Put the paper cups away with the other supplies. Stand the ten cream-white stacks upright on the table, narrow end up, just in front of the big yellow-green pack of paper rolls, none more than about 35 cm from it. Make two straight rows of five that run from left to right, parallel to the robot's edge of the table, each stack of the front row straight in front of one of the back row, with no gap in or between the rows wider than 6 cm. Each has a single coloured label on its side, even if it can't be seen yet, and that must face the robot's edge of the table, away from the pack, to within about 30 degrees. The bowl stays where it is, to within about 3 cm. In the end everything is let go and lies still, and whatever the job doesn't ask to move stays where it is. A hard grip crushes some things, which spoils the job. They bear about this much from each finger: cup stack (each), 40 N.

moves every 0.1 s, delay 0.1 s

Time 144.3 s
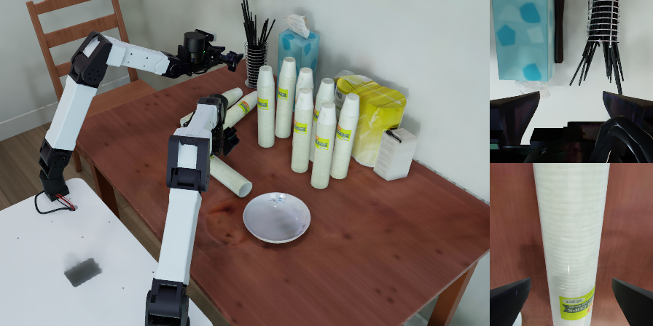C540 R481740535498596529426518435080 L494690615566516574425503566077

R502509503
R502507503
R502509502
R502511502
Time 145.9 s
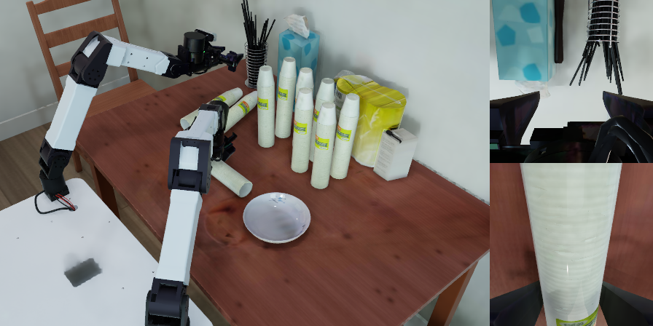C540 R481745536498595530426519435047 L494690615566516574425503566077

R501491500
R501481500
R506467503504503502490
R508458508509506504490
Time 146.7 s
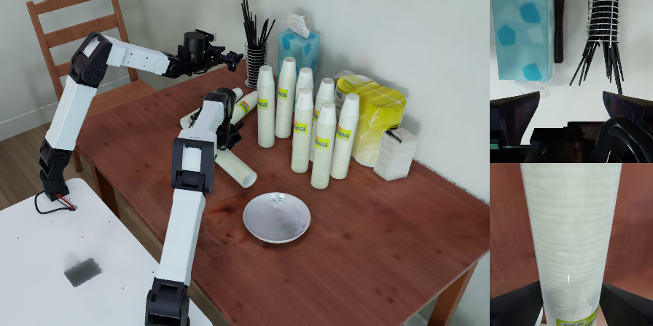C540 R485735537496594534422519440047 L494690615566516574425503566077

R496494503
R497491505
R498492504
R499495502
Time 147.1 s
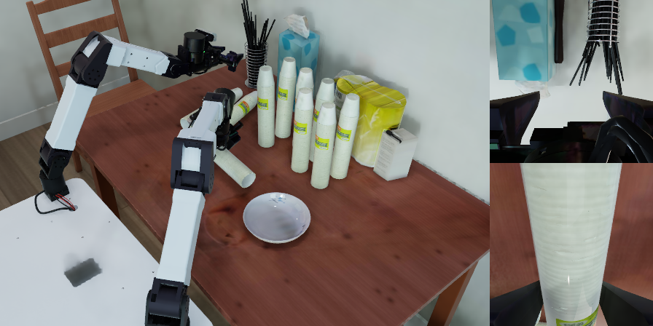C540 R484733538496593536422520440047 L494690615566516574425503566077

R499498501
hold
hold
hold
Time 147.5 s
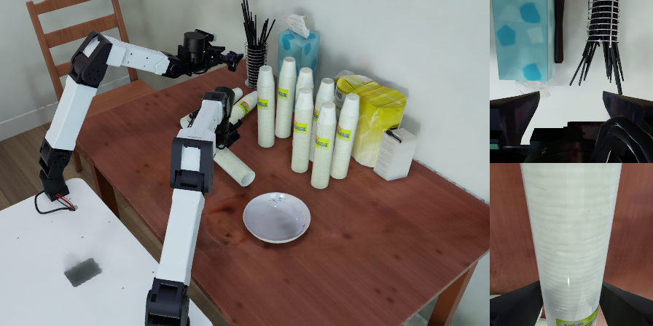C540 R484733538496593536422520440047 L494690615566516574425503566077

hold
R504494499506501505490
R508488498512502510490
R511480497517502513490
R514479495519503512490
R511478488519502512490
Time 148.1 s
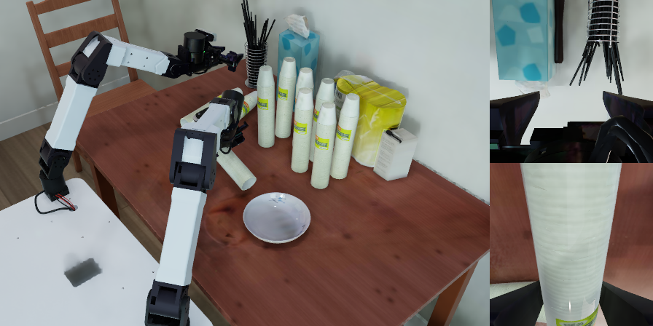C540 R488728534484585551418517446047 L494690615566516574425503566077

R508475485520501512490
R514466482520503511490
R521461481520505510490
R532457486516507508490
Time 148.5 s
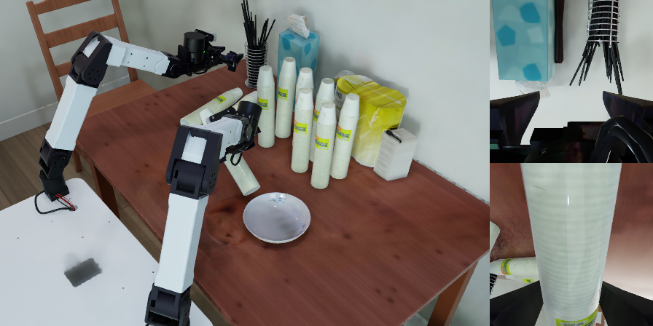C540 R493717526476568570413517454047 L494690615566516574425503566077

R539457492511508507490
R538468492506509506490
R533478490503508505490
R531483489502507505490
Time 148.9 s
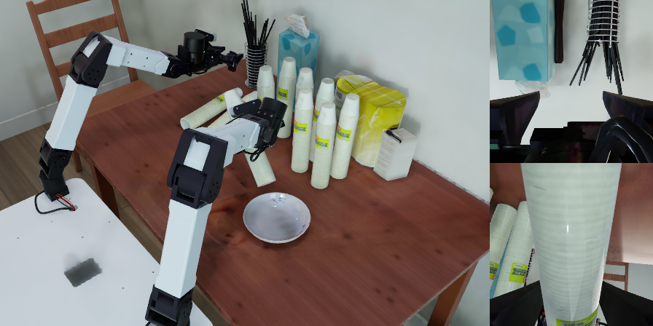C540 R509704522481558579406514468047 L494690615566516574425503566077

R519489493501504504490
R519491490502504504490
R522492485503504505490
R530490480504506505490
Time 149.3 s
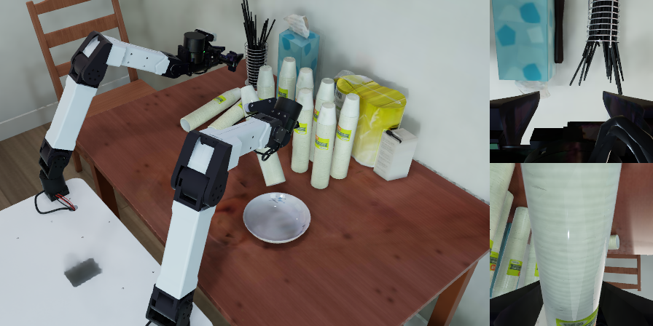C540 R518700517483555582404509474047 L494690615566516574425503566077

R522493486503505503490
R520495486504504503490
R521495483506503505490
R530494478507506505490
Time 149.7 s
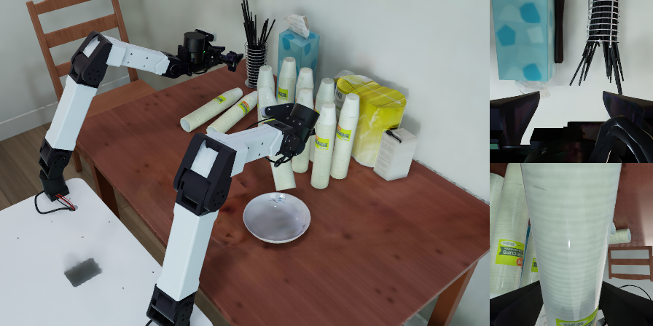C540 R527699510486550586402505482047 L494690615566516574425503566077

R521495485505504503490
R518495487505503502490
R521496484507504503490
R530497478508506503490
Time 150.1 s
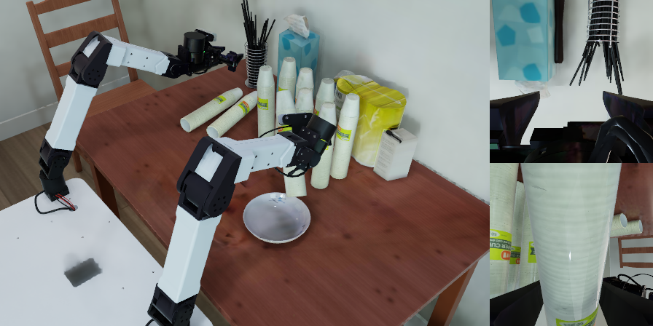C540 R536698503490543590401501489047 L494690615566516574425503566077

R522497485506505502490
R522496490507504501490
R526496491509504501490
R536498487510506501490
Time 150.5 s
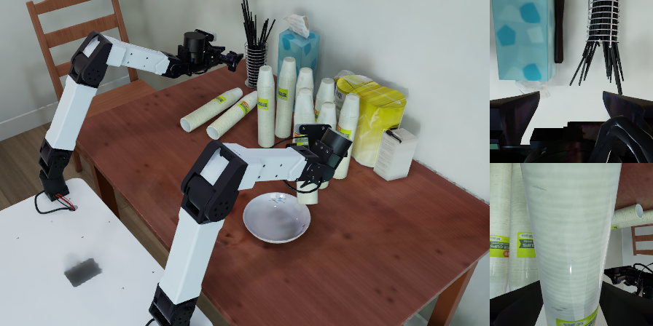C540 R544697499495536593400500494047 L494690615566516574425503566077

R525501491506505501490
R524500499506504500490
R529500505508504499490
R539501505509506498490
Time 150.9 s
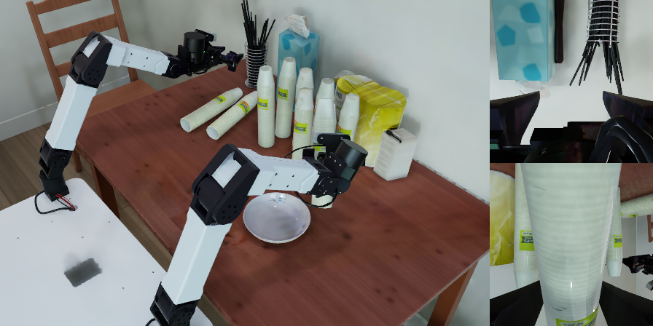C540 R557698498502527596400499503047 L494690615566516574425503566077

R527498502506504498490
R525497507507504498490
R529499515509504497490
R536503517510505497490
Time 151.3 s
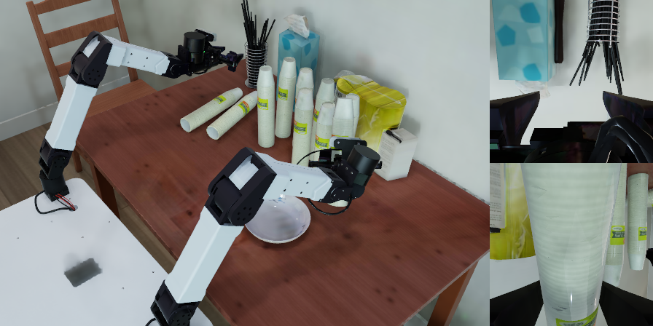C540 R568699501508517598400501508047 L494690615566516574425503566077

R524501510506504498490
R523500513507505498490
R528502520510505497490
R532508524512506497490
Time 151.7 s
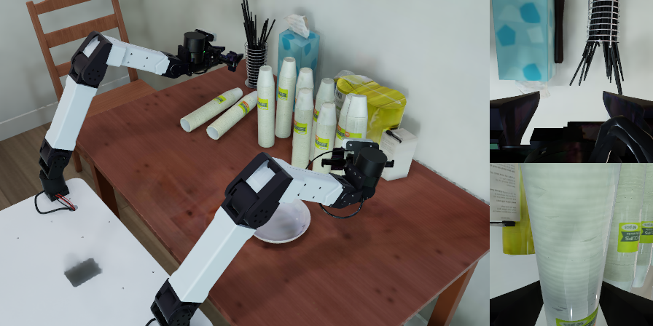C540 R576699507511507599401502511047 L494690615566516574425503566077

R520506515508505499490
R516504517510505498490
R517505523514504497490
R516511523514504498490
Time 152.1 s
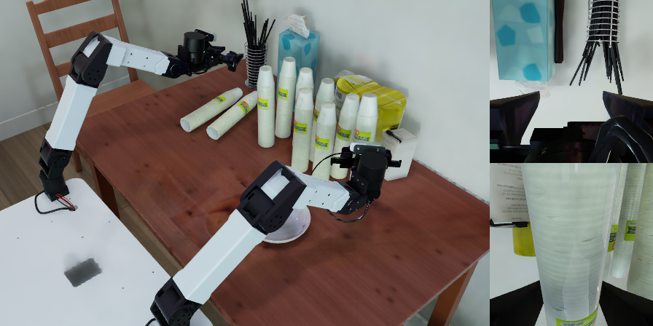C540 R583702515515493599401503515047 L494690615566516574425503566077

R510516517512503500490
R508512511511503500490
R506511508510503500490
R505511507508503500490
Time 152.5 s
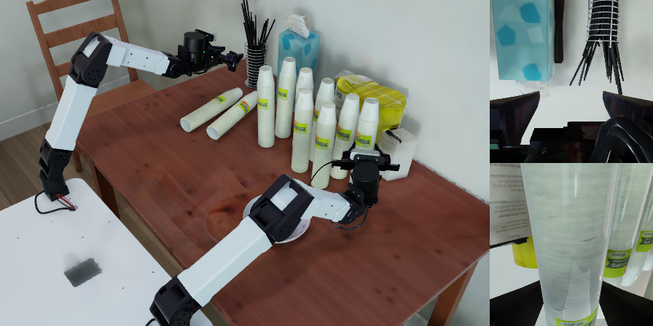C540 R585709521515481597401501516047 L494690615566516574425503566077

R504507504505503500490
R504506501503503500490
R505506499502503500490
R505509499502503500490
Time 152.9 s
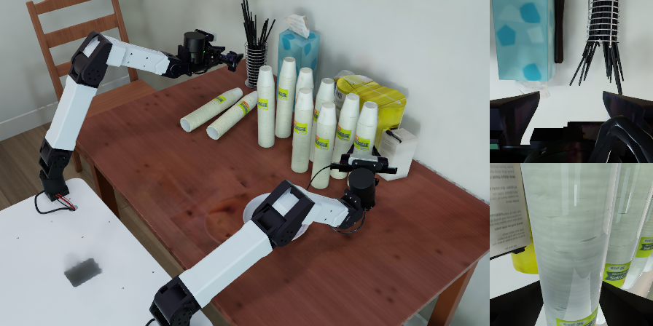C540 R584711522515477596401501516047 L494690615566516574425503566077

R505511499501503500490
R504510499501503500490
R504508499501503500490
R505505499501503500490
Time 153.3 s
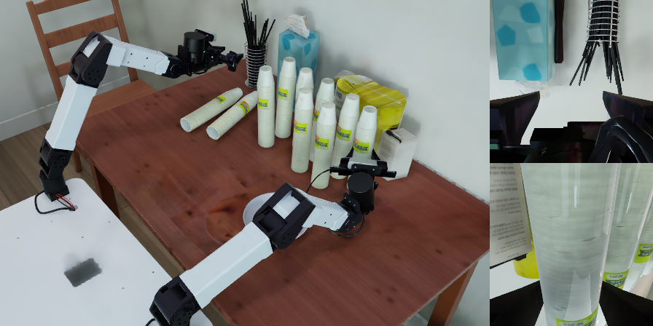C540 R584714522515476596401501516047 L494690615566516574425503566077

R505505499501503501490
R505505499501503501490
R504505499
R504505499
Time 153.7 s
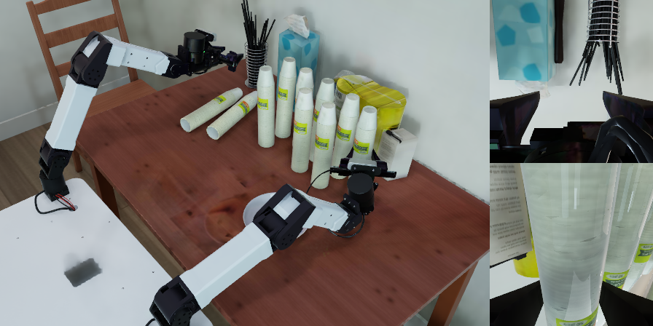C540 R585714522516475596401501516047 L494690615566516574425503566077

R504505499
R504505500
R503504500
R502504500
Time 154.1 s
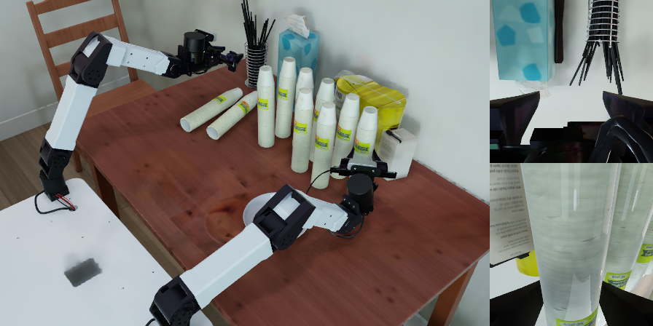C540 R585714522517475595402501518047 L494690615566516574425503566077

R501504500
R501504500
R501503500
R501503500
R501503500
R501503500
R501503500
R500502500
R500502500
R500502499
hold
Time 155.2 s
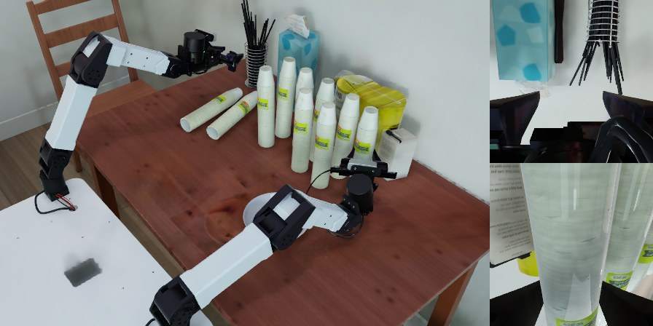C540 R585714522518474595402501518047 L494690615566516574425503566077

hold
hold
hold
hold
R500501501499499500535
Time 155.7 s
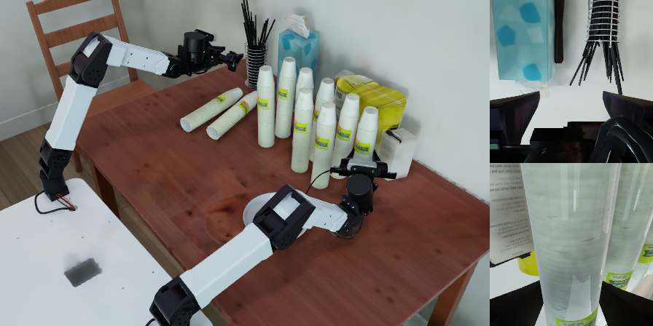C540 R585714522518474595402501519047 L494690615566516574425503566077

R500502501499499500535
R499498500500499499525
R497488500503499496506
R497487501503500496500
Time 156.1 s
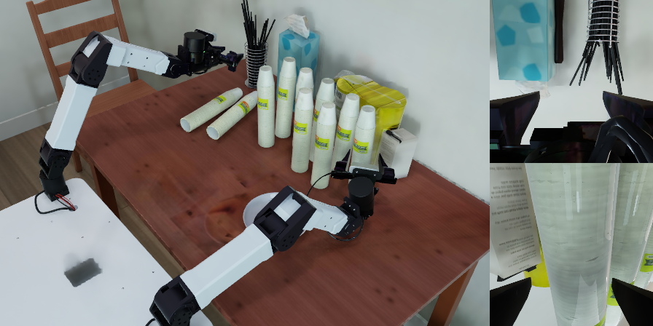C540 R586717521519478596402498519080 L494690615566516574425503566077

R497489501502500497500
R498494501
R500496500
hold
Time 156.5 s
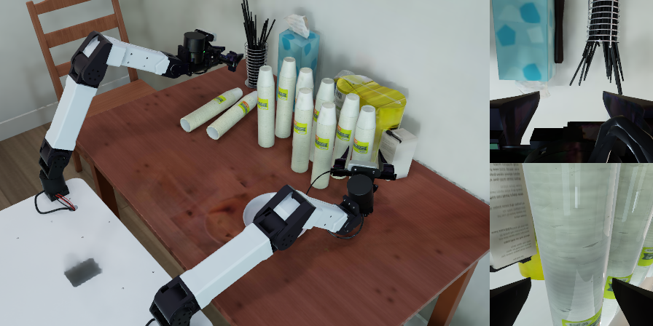C540 R585715522518476595402500518080 L494690615566516574425503566077

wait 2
R499501491 L500510496494500505500
R498502482 L500521492488499510500
R494499471 L499528488485498512500
R490496465500498499500 L498530487485497513500
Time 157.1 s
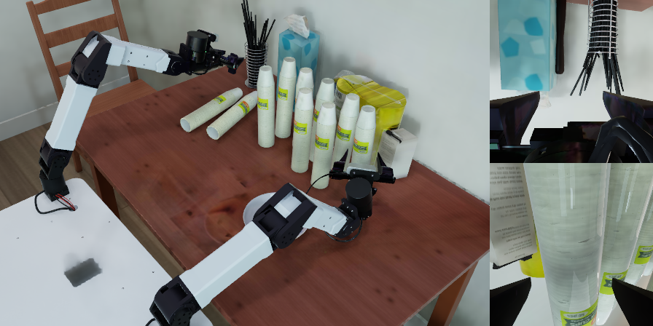C540 R584716517518477596402499519080 L495695613563530571425503566077

R492494476 L497522492490497509500
R484488485499497500500 L496521493491497508500
R473486489496495502500 L497520493490497508500
R470480490497494500500 L498520491490497508500
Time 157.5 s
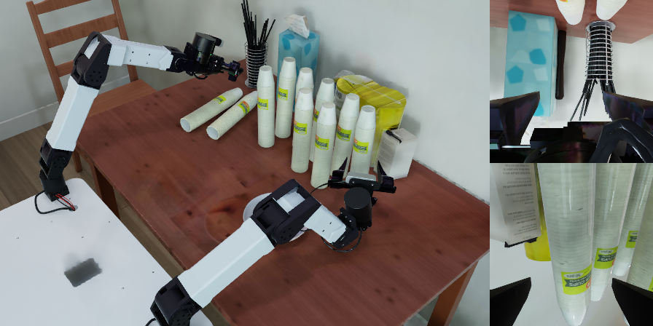C540 R579712508516479596401498516080 L494702610557546568422503563077

R470480492497494500500 L498522491489497508500
R467484494496494501500 L497523491489497509500
R467484497495494501500 L497523491489498509500
R466484496495494501500 L497522490489498509500
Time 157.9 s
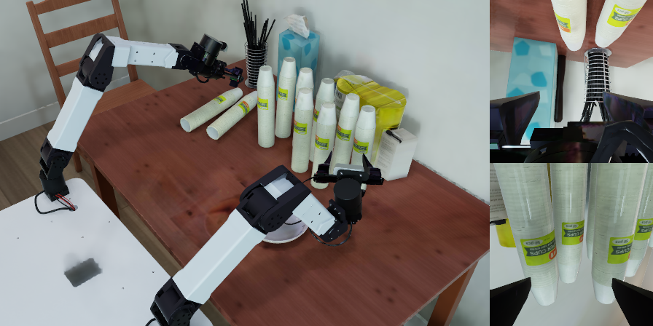C540 R567704505509483598400499509080 L494710607550560563420503560077

R466485494495494502500 L497522489489498509500
R467486494496494502500 L497521489489498509500
R468486492496494502500 L496522488489498509500
R467486490495494502500 L495523487488498509500
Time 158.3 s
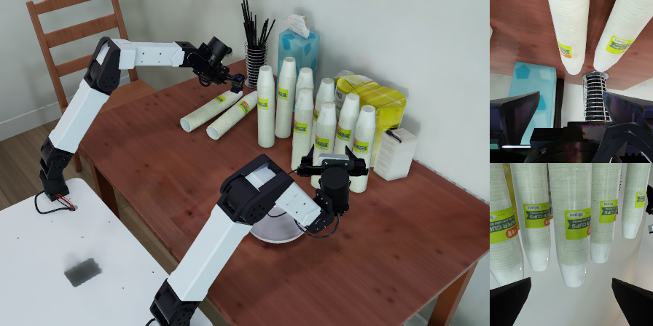C540 R553696501502489599400497502080 L493717603540574554418502557077

R469485490495495502500 L495522487489499509500
R481492494497496501500 L496515491493499506500
R484496496497497502500 L496514492493499505500
R483497495497497502500 L497514492493499505500
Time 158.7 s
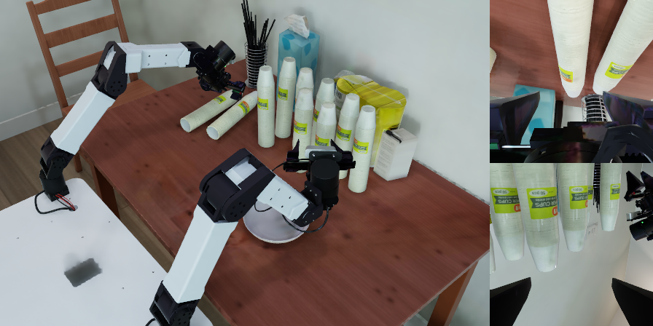C540 R546692499499492600400496499080 L492722600534581548417502556077

R482492495498497501500 L496516492493499506500
R484494496498497501500 L495515492494499505500
R487496497498497502500 L496512493495499504500
R492499499 L498507496497499502500
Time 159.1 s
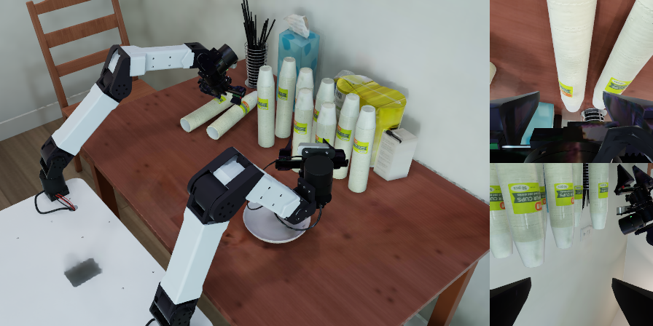C540 R541689497496494600400495496080 L491727598529586542417501555077

R496501499 L499507497498499502500
R497502500 L500508497
R498501500 L499510497498500502500
R498501500 L499511498497500502500
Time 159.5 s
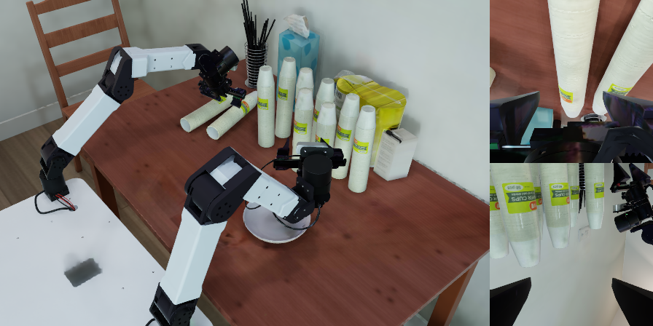C540 R540689497496494600400495495080 L491729598528587541416501555077

R498501500 L499512498497500502500
L498508499
L498504500
L498502500
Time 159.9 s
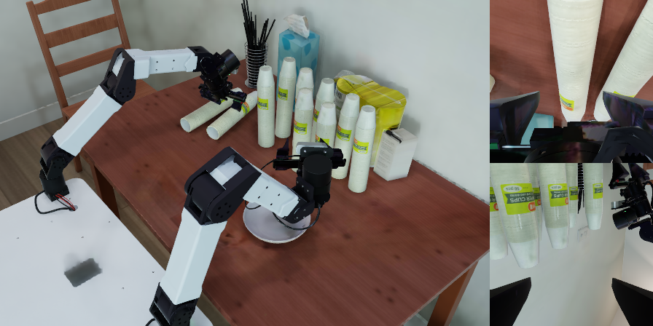C540 R540689497495494600400494495080 L491731597527588539416501555077

L499502500
L499502499
L499502499
L499502499
L499502499
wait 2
L501512503
L503520505
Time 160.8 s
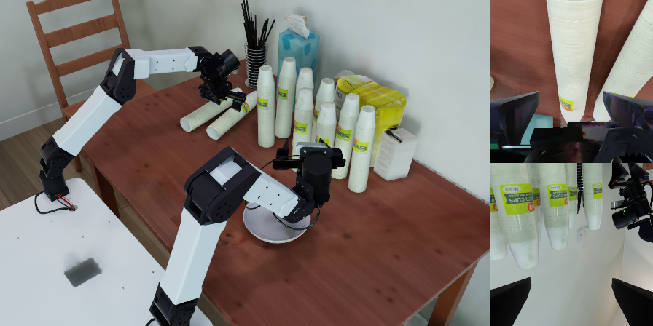C540 R540689497495494600400494495080 L491734598526588539416501555077

L503518505
L503513505
L505511505
L504513505
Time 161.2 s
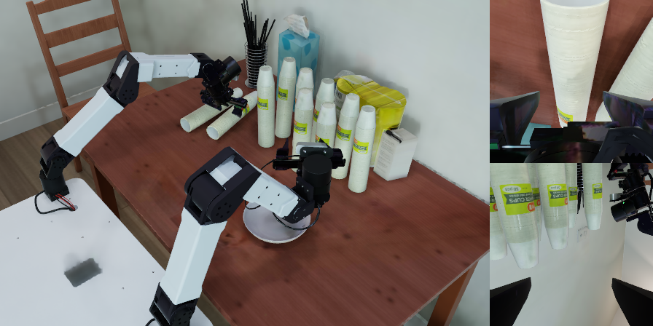C540 R540689497495494600400494495080 L491740599526589539416501554077

L503511504
L502505504
L502504503
L502506503
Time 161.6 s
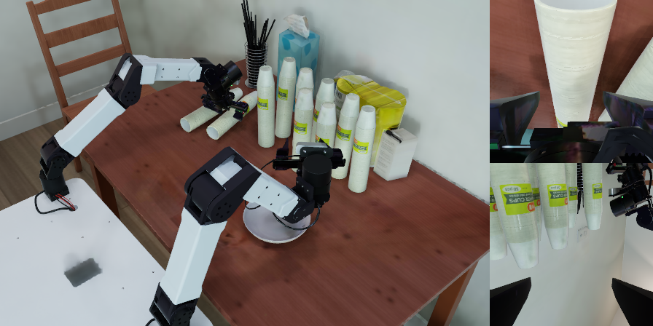C540 R540689497495494600400494495080 L492743600526588539416501554077

L502508503
L502508503
L502505503
L502501503501500500460
